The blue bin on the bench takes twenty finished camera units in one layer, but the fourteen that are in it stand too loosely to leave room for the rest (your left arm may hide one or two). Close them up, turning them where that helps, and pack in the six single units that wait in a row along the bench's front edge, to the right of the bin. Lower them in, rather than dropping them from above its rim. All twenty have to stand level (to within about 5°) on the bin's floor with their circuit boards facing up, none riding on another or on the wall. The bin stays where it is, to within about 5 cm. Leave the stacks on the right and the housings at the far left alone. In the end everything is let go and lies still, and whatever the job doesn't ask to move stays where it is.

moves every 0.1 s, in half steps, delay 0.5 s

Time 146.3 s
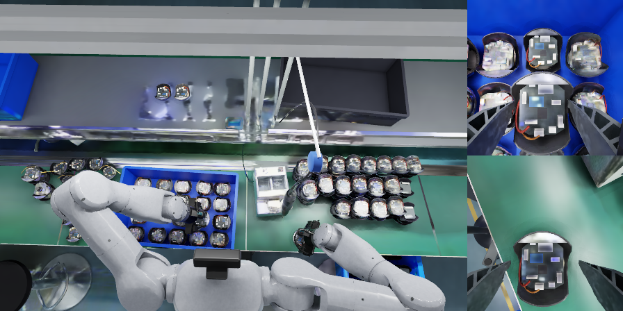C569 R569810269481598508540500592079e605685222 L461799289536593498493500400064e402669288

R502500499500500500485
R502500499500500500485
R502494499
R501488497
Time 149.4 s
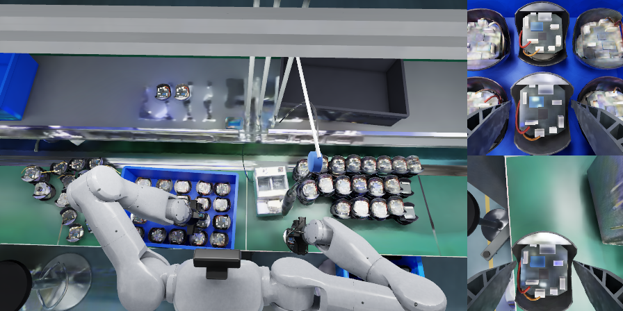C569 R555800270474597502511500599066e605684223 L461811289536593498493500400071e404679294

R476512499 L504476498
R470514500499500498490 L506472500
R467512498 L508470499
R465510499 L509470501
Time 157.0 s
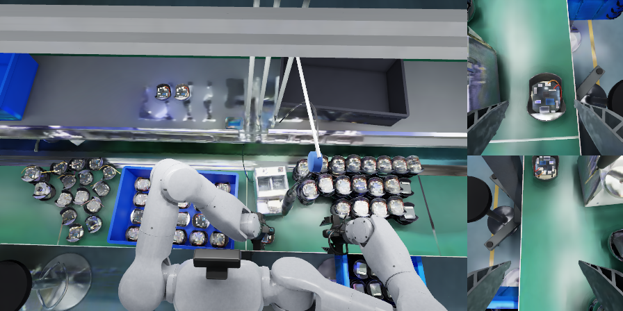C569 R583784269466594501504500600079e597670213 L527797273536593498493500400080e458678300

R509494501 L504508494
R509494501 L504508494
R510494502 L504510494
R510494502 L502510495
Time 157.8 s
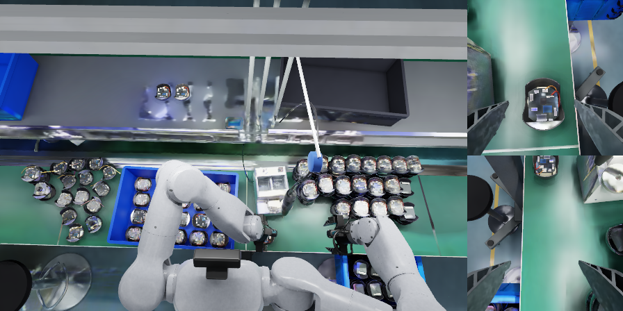C569 R586782268466594501504500600079e597669212 L529799272536593498493500400080e461681300

hold
hold
hold
hold
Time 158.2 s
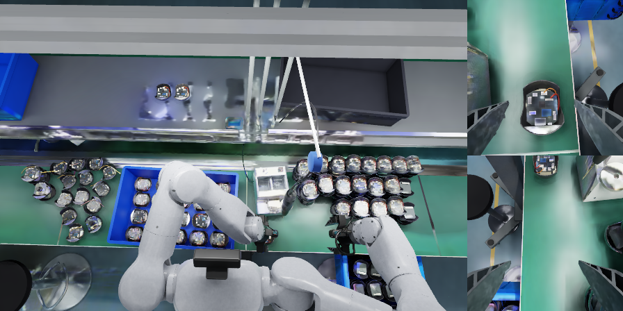C569 R587781268466594501504500600079e597669212 L530801271536593498493500400080e462682300

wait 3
L498530501500496500500
L499560503
L497554499500496500500
L497534499
L500522500
L501514502500500500470
L502504499500500500470
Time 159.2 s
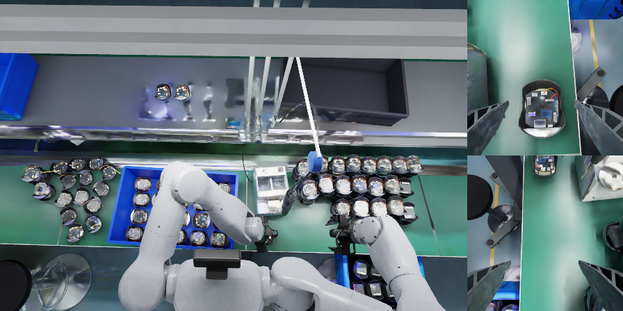C569 R588781269466594502504500600079e597669212 L530805271536593498494500400080e463684300

L502500499500500500482
L502500499500500500486
L501500502500500500486
L501498502500500500486
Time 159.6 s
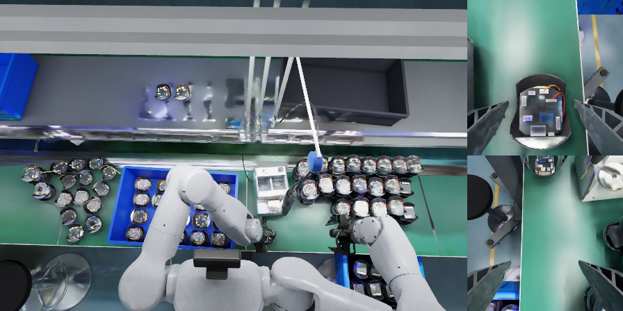C569 R588781269466594502504500600079e597669212 L530811271536593499496500400074e465690300

L499476503
L495452504
L476420516
L459400526
L449390534502502499490
L449390534
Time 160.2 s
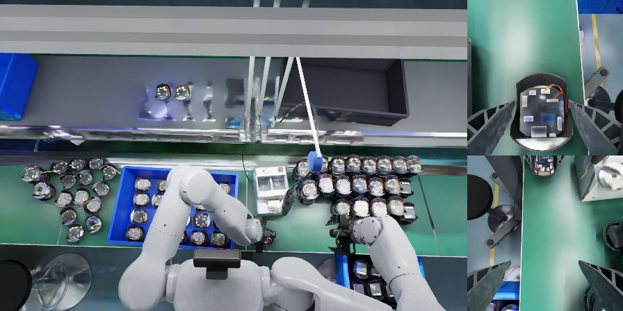C569 R588781269466594502504500600079e597669212 L530811271536593499496500400065e465689300

L445394535
L445394535
L454428530504502498490e424438458
L465460525e450462469
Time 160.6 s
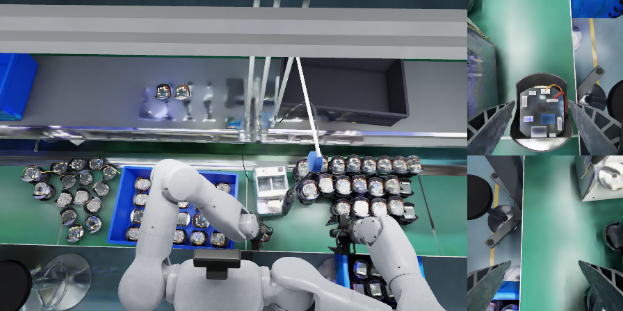C569 R588781269466594502504500600079e597669212 L524796274535594498495499400065e455677300

L451484522
L439490525
L431496526
L430498524
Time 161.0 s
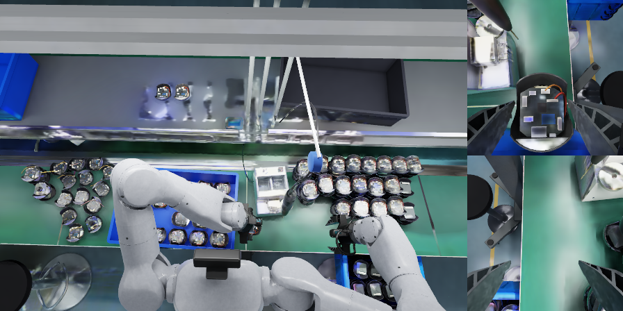C569 R588781269466594502504500600079e597669212 L513776279535594497494499400065e437661294

L430498524
L430500524
L433500526
L431506517499500498490
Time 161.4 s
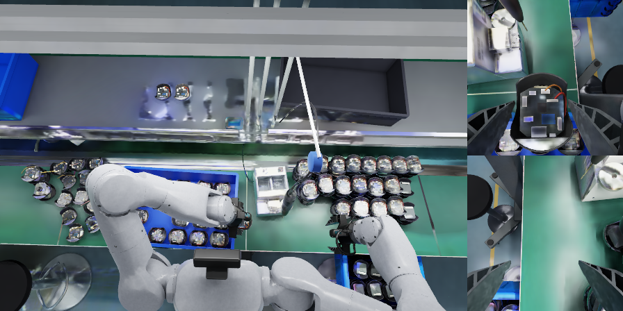C569 R588781269466594502504500600079e597669212 L503773284535593498493501400065e426656289

L430512514
L432516509e462498470
L433520506e467500472
L429524501
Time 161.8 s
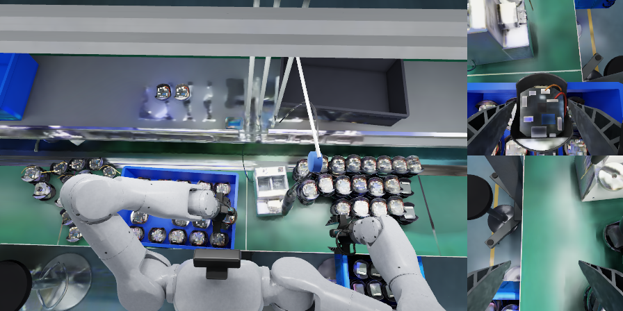C569 R588781269466594502504500600079e597669212 L489773289535594498493501400065e413655284

L433524500
L435522499
L434524501
L434524503
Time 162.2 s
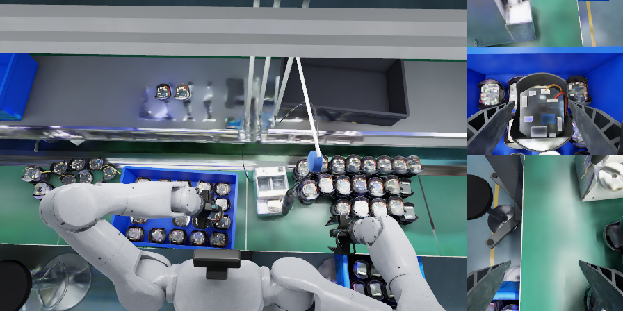C569 R588781269466594502504500600079e597669212 L475776292536593498492501400065e404656278

L432524504
L432524502
L432524504
L432524504
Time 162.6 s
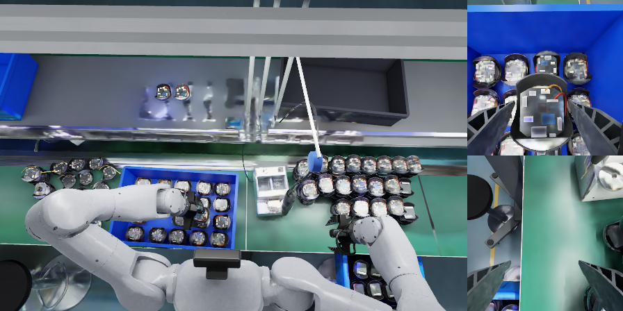C569 R588781269466594502504500600079e597669212 L461781291536593497491501400065e397657273

L430524503
L432524502
L434524503
L432526504
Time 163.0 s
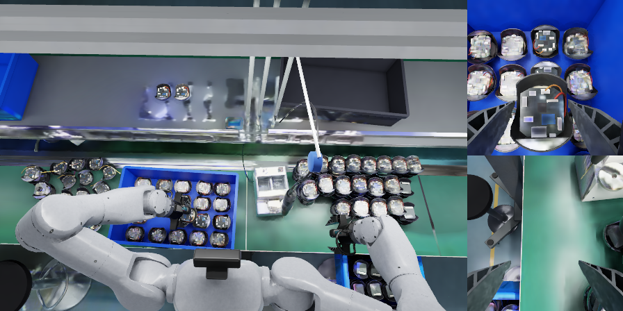C569 R588781269466594502504500600079e597669212 L448786292536593497492500400065e393659270

L438524502
L460516497
L469512498
L470512500
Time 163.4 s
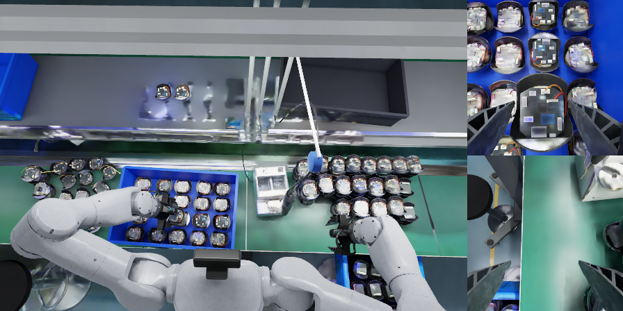C569 R588781269466594502504500600079e597669212 L435791292536593498492501400065e389661267

L468514500
L473512498
L480508498
L484506498
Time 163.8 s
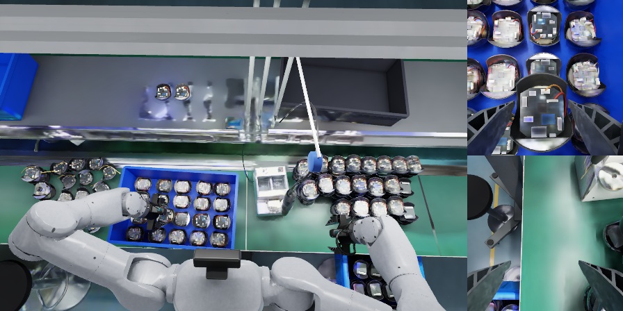C569 R588781269466594502504500600079e597669212 L424795293536593498492501400065e387663267

L487506499
L486506497
L486506497
L486506497
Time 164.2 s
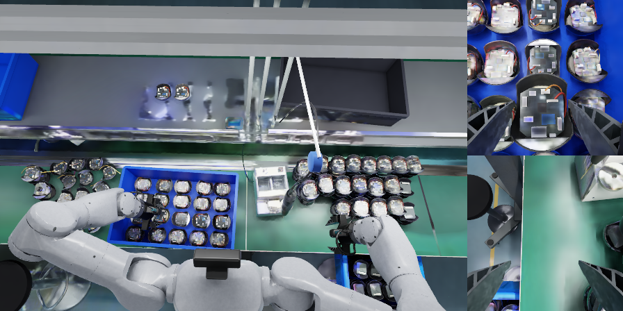C569 R588781269466594502504500600079e597669212 L419797293536593498492501400065e386664266

L493504499
hold
hold
hold
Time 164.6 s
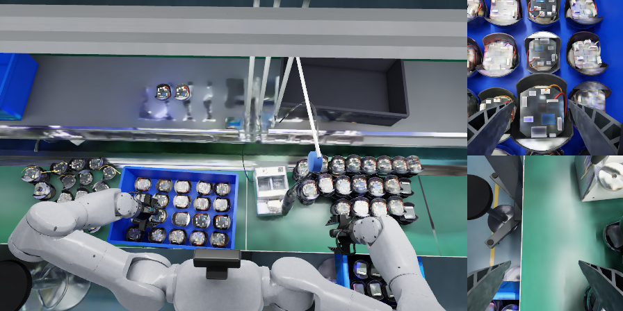C569 R588781269466594502504500600079e597669212 L416798293536593498493501400065e385665266

hold
L503520501
L505542502500502500490
L504548498
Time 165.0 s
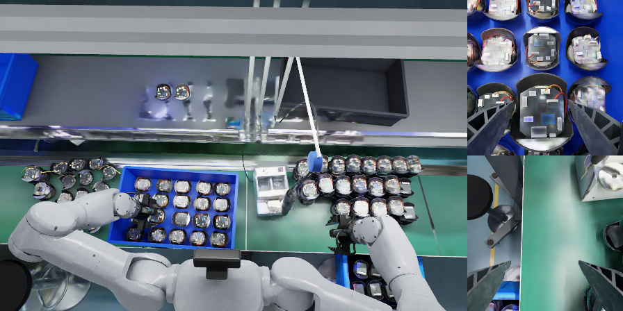C569 R588781269466594502504500600079e597669212 L414799293536593498493501400065e385666267

L502544499
L500536500
L500530500
L500516500500500500514
L500506500500500500506
hold
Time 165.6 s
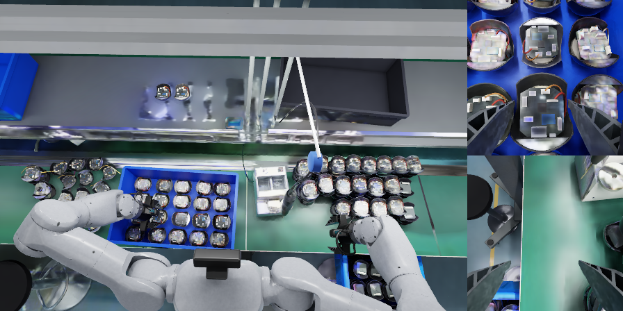C569 R588781269466594502504500600079e597669212 L415806293536593497492500400065e383672269

hold
hold
hold
hold
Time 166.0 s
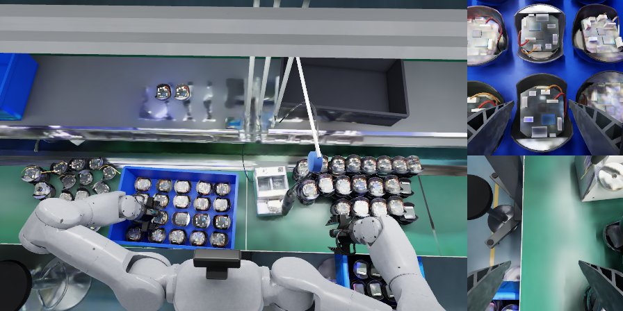C569 R588781269466594502504500600079e597669212 L415811293536593497492500400070e382676271

L500476500
L500452500
L502414504
L500390504
L503402507
L506426508
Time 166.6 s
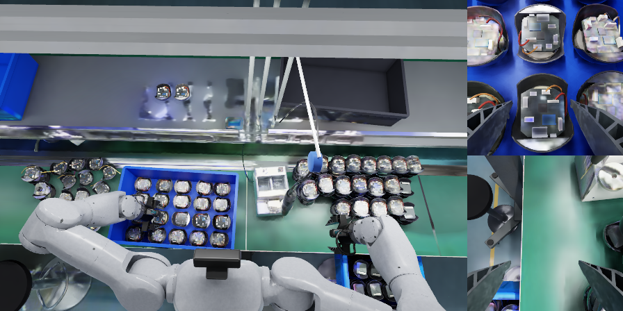C569 R588781269466594502504500600079e597669212 L415810293536593497492500400071e382675270

L522422512500498511513
L534406520502498521513
L548396528504504526508
L552396531504504526500
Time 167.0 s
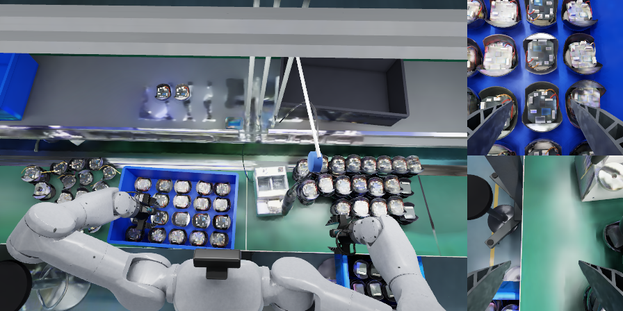C569 R588781269466594502504500600079e597669212 L415794293536593497492500400071e387662265

L554396532504504526500
L555398534504504526500
L555398534505504528500
L553396534505504528500
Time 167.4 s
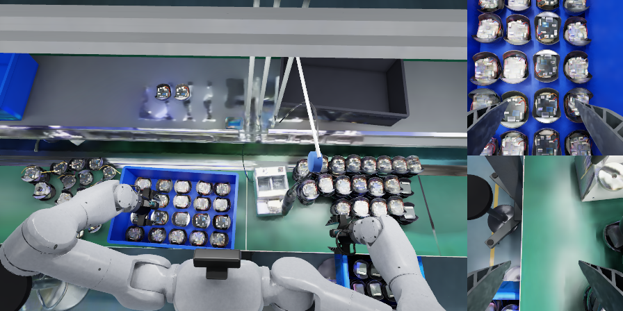C569 R588781269466594502504500600079e597669212 L420777296527596497494499400082e398648258

L533436523504504516500
L512478513504502505500
hold
hold
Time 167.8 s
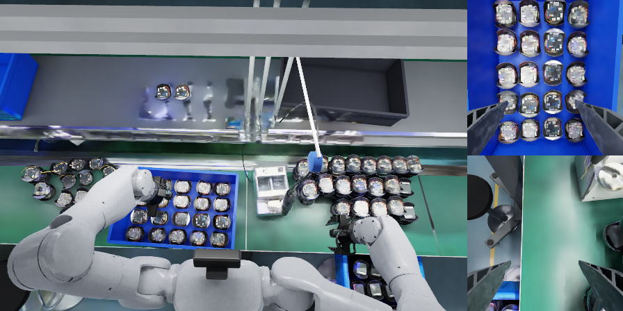C569 R588781269466594502504500600079e597669212 L431757301510600498494499400082e413637251

hold
hold
hold
hold
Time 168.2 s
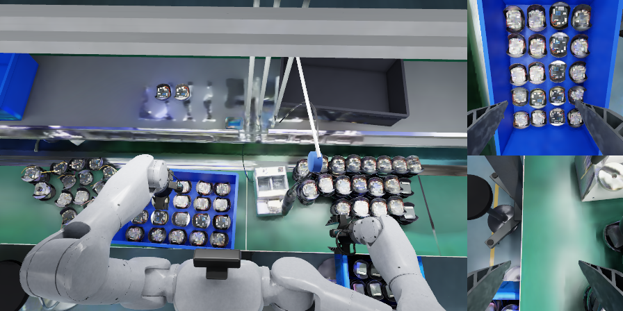C569 R588781269466594502504500600079e597669212 L437747305500600500492500400082e422633247

hold
hold
hold
hold
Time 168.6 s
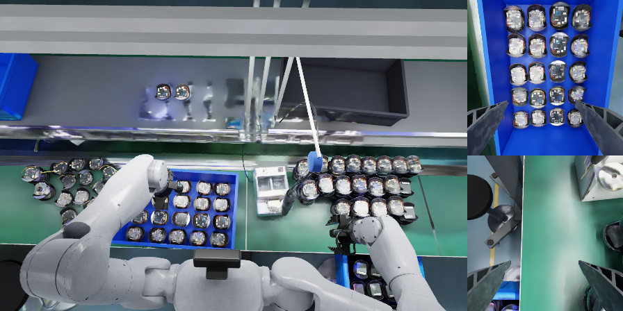C569 R588781269466594502504500600079e597669212 L437747305500600500493500400082e422633247

hold
hold
hold
hold
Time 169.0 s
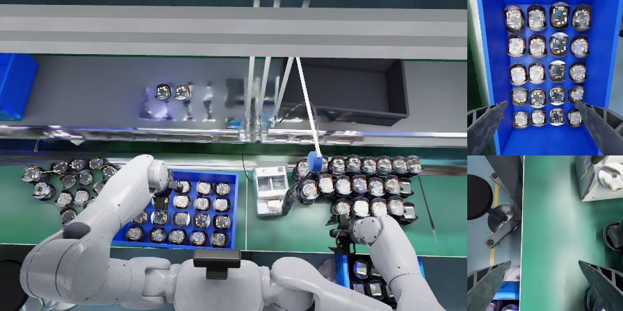C569 R588781269466594502504500600079e597669212 L437747305500600500493500400082e422633247

done
